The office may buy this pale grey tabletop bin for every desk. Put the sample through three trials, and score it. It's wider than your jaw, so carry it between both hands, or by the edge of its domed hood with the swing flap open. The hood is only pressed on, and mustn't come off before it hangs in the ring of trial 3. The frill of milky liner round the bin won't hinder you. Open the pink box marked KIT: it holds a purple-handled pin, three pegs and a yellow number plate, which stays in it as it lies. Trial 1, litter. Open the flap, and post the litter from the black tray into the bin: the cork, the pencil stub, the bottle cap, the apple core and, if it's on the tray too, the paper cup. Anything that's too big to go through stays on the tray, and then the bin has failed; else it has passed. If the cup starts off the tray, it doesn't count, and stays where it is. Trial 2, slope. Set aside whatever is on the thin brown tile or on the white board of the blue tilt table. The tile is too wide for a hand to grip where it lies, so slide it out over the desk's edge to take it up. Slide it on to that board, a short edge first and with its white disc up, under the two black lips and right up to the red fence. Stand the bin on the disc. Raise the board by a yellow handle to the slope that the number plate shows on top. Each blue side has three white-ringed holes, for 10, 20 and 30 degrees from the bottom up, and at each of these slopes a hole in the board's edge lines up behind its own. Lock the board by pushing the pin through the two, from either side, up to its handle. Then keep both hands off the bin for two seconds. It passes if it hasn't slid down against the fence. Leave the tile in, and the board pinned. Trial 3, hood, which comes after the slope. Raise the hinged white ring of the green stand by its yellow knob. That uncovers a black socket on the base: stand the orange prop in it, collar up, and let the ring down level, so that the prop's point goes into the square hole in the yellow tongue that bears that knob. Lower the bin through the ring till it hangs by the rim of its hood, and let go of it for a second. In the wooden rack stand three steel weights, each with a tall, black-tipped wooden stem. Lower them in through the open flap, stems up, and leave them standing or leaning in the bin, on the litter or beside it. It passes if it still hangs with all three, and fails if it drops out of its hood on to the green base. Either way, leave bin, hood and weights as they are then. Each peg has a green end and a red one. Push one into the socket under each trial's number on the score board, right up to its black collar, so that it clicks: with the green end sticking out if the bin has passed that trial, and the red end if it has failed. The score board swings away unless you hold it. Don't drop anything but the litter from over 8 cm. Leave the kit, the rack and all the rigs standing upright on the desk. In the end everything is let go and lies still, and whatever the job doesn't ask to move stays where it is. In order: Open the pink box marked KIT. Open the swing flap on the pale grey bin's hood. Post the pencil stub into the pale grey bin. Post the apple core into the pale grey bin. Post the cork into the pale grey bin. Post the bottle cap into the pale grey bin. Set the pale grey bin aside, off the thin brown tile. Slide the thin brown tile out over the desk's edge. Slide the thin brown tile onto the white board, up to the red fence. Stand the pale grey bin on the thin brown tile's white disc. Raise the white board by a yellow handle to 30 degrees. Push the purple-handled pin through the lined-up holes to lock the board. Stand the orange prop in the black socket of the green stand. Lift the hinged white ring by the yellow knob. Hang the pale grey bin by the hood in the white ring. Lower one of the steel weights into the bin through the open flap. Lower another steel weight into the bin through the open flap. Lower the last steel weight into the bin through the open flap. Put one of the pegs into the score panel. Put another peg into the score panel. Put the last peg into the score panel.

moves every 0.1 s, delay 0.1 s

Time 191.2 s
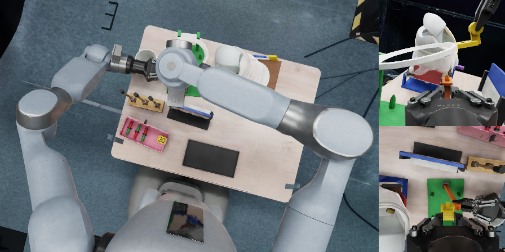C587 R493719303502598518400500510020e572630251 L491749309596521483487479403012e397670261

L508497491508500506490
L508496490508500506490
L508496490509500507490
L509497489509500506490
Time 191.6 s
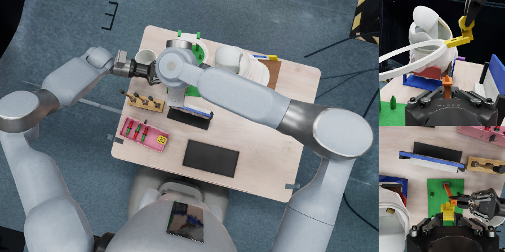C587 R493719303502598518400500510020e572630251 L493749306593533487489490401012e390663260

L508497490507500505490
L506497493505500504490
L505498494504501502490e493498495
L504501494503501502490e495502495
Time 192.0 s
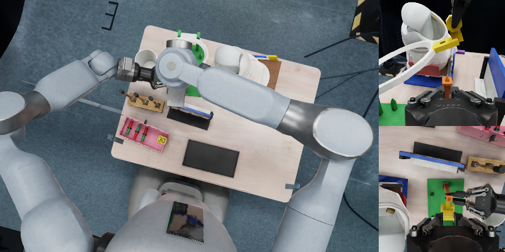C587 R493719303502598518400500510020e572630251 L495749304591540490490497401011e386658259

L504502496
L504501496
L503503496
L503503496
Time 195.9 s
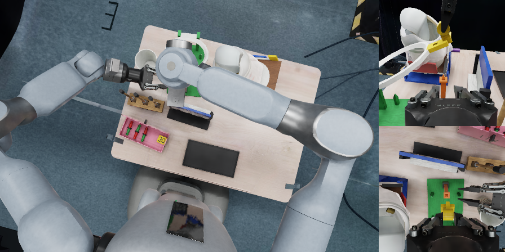C587 R493719303502598518400500510020e572630251 L484744303591541490489500401028e378655253

L490495504
L496498504
L498498505
L498498505
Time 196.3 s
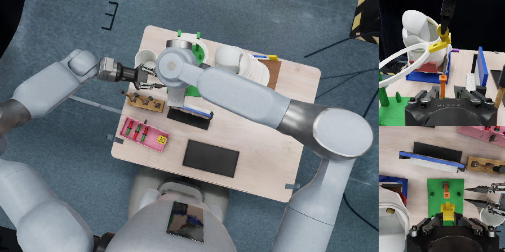C587 R493719303502598518400500510020e572630251 L481743302591541490489499401028e376655251

L498499505
L498499505
L498499505
L498499505
L498499505
L498499504
L499499502
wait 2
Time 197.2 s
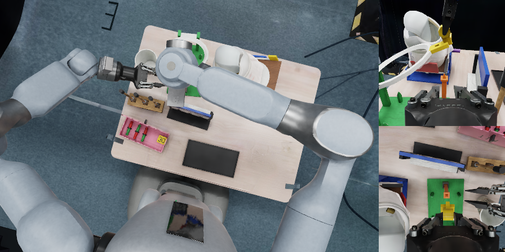C587 R493719303502598518400500510020e572631251 L481743303591541490489500401028e376655251

R500508496
R499516492499501500490
R499527488
R500529488e498504500
R500521492e498498501
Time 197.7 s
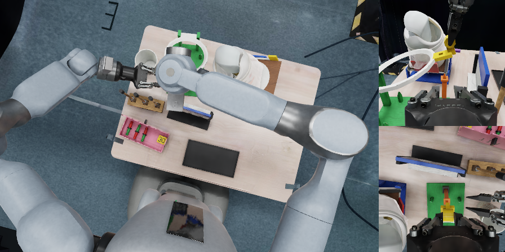C587 R492728299501599517401500511020e571633251 L481743303591541490489500401028e376654251

R501515496501500499490
R501515496
R501515496
R501511497
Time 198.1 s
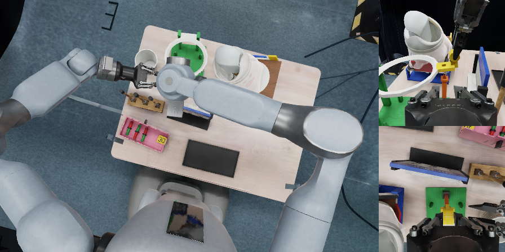C587 R492734297502598518401500511020e570634252 L481743303591541490489500401028e376654251

R501510498
R501507499
R501507499
R501508499
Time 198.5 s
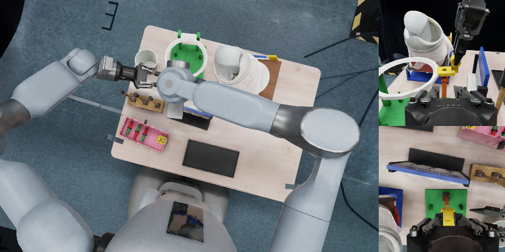C587 R492736297502598518401500510020e570636252 L481743303591541490489500401028e376654251

R501508499
R501507499
R501508499
R501508499
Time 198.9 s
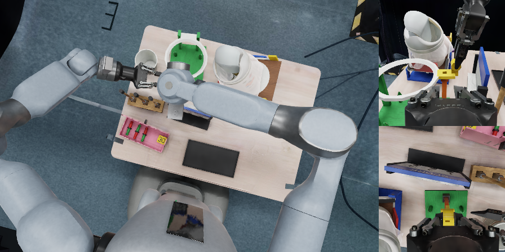C587 R491739296502598518401500510020e570637252 L481743303591541490489500401028e376654251

R501505500
R501503500
R501502500
hold
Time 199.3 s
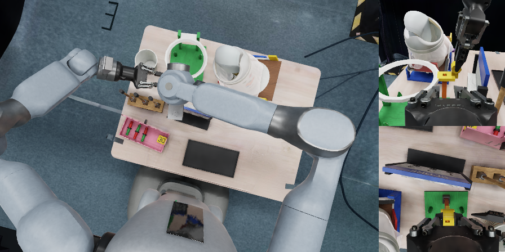C587 R491740296502598518401500510020e570637252 L481743303591541490489500401028e376654251

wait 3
R501500500501500500515
R501500500501500500515
R501500500500500500513
hold
hold
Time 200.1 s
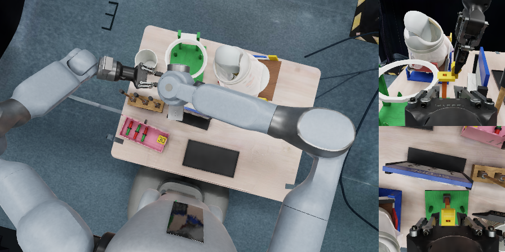C587 R492740296502598519401501510033e570637252 L481743303591541490489500401028e376654251

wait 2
R499492498
R499483497
R499477496500502502500
R500477495500505504500
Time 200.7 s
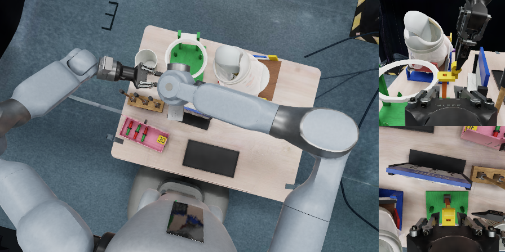C587 R492737295502598518401500511033e571636251 L481743303591541490489500401028e376654251

R505483494499510507500
R507487493497513510500
R509490492496514512500
R508492492496515511500
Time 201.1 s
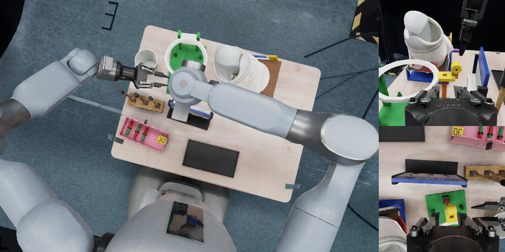C587 R495730293492599515405488529033e581635247 L481743303591541490489500401028e376654251

R509493491495515511500
R508493491495514511500
R510493492495515510500
R509493492495515510500
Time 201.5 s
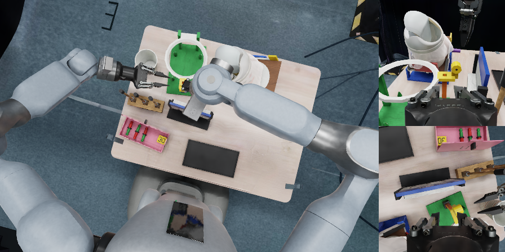C587 R499728290482598511415479548033e591638240 L481743303591541490489500401028e376654251

R510494492495515510500
R511495492495516509500
R510495491494515509500
R510494491494515509500
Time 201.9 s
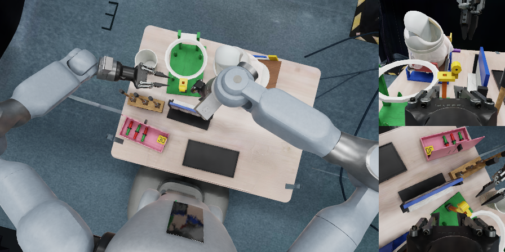C587 R504726286469595508434473570033e602642231 L481743303591541490489500401028e376654251

R512495492494516509500
R511496491494516509500
R512497491494516508500 L503493502500500503500
R512498491494515508500 L505486504501501505500
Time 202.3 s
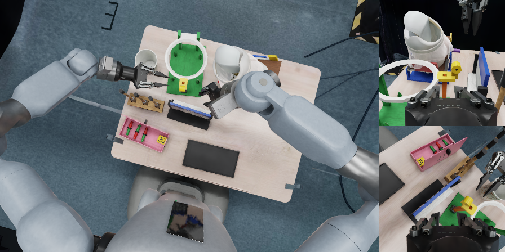C587 R509724283460591508456473586033e610645221 L481743304590543490490499401028e376653251

R512499491495515508500 L514474504503504506500
R512500491495515508500 L519470504504505508500
R507500493496509505500e508511481 L516476503504503505500e498494500
R506501495497508504500e506510484 L519480500503504505500e501498502
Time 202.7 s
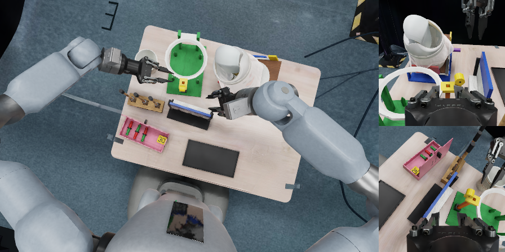C587 R514724281453588510474476594033e615648212 L486734306585551488486502401028e376649252

R506501495497509505500 L523485497503505509500
R509502494496511505500 L532476498505506509500
R508502494496511505500 L535477497505506509500
R509502493496511506500 L534483495505506510500
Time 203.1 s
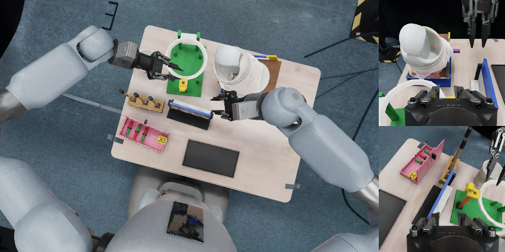C587 R517725279448585512491480598033e618651204 L496726306576564486479504402028e379646257

R509503493496510505500 L533485495505506509500
R510504494496511505500 L533488495505506509500
R509504493496511506500 L533492495506507510500e528500522
R510505493496510505500 L530493495505506509500e527501519
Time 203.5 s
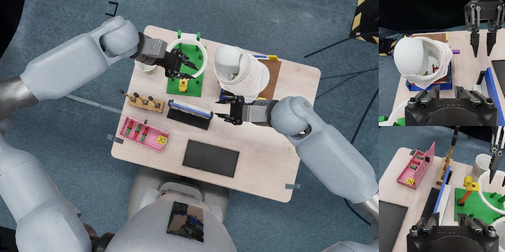C587 R521727276444581515506485599033e621653197 L508722305566574486471507405028e387644264

R508504494496509505500 L525495496504505507500
R506503495497508505500 L520499497504504507500
R506503496497507504500 L517500497503503506500
R504502496498506503500 L513501498502503505500
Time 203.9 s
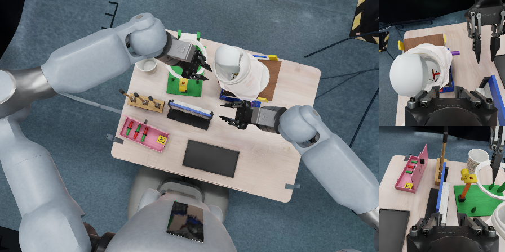C587 R525729274440578519521492598033e623653189 L519720303556582487463510408028e397643271

R503501498499504503500 L510502500501502504500
R504501496498504503500 L508503500501501503500
R504501498498505503500 L505505500501501503500
R505501498498505502500 L504505500501501503500
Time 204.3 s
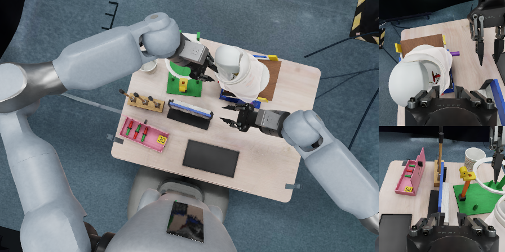C587 R526730273438576521528496596033e623654185 L522721303552585487461510409028e403642274

R504501497498504502500 L504504500501501503500
R504501498498504503500 L504504500501501503500
R504501498499504503500 L505504500501502503500e510491505
R503501499 L502503500e506492504
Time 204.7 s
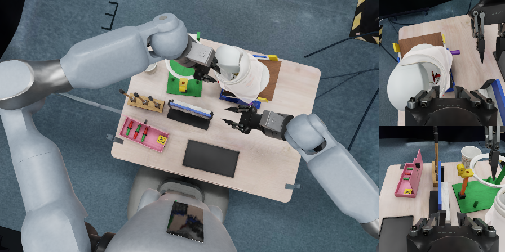C587 R528731272437574522533500594033e624653182 L524722302548587487458509410028e406641276

L500501502
R498498500 L499501502
R498498501 L499501501
R498498501
R498498500
R499498500
R499498500
R499498501
R499498501
R499498500
R499498500
R499499501
R499499500 L502494500497493500500
R499498500 L503488499495486501500
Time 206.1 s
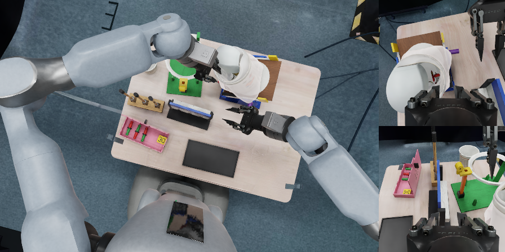C587 R529731272437574523534500594033e624653181 L524722303547587487460508409028e407639277

R499498500 L505491497495489501500
R499499501 L507499494495494501500
R499499501 L507504496495494501500e508493504
R499498500 L507503499496494501500e507489504
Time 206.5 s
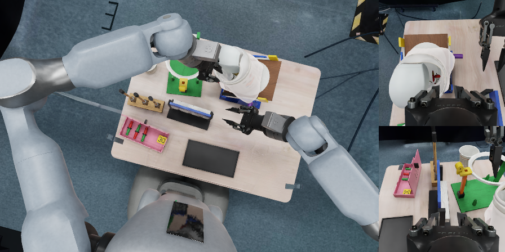C587 R529731272437574523534500594033e624653181 L526720302548587488474501403028e407640277

R499498500 L503502501498496501500
L502501500
R499499500
R499499500 Le502496501
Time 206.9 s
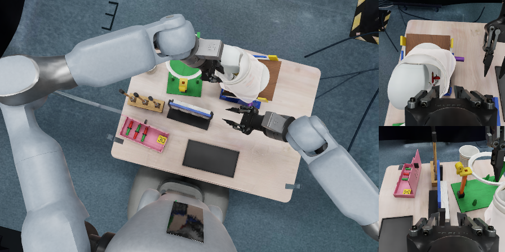C587 R529731272437574523534500594033e624653181 L528720302548587488478498402028e409638278

R499499500 Le502496501
hold
hold
hold
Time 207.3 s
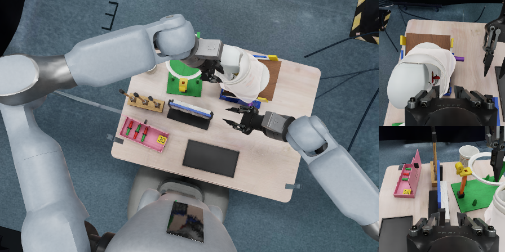C587 R528731272437574523534500594034e624653181 L528721302548587487479498402028e410637278

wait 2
L504507499
L508515498
L510520496
L508519497e513496505
L505511499e510488504
